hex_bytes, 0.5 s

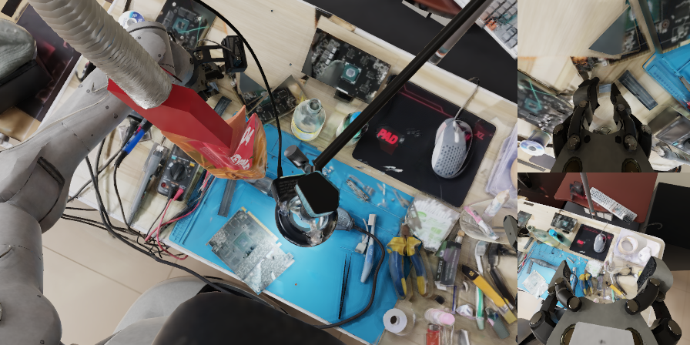R 430 824 60, 11 58 81, 99 1 -14, 121. L -99 1140 372, 36 93 9, 20 1 -98, 19. Camera 1153, 0 99 16, 100 0 0

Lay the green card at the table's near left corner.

8008008008008008000008138087EE8027FF801B85
